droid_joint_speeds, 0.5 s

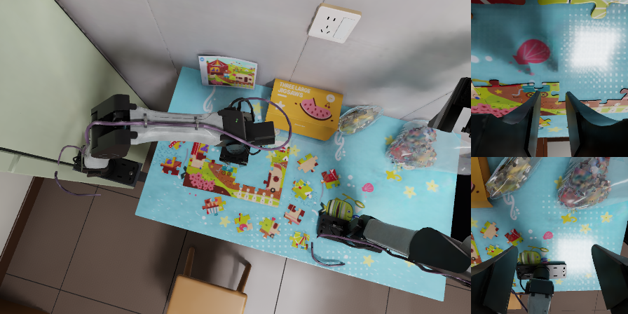R joints -11 86 110 -88 -5 -10, 272 -446 301, 45 -1 -89, -1 -100 0, 86. L joints -69 124 97 -60 0 -71, 119 1 35, 2 -5 -100, 3 -100 6, 28. Camera -10 -35 832, 18 5 -98, 26 -97 0

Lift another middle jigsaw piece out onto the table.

[0.00, 0.00, 0.00, 0.00, 0.00, 0.00, 0.00, 0.00, -0.01, -0.01, 0.00, -0.01, -0.01, 0.67]
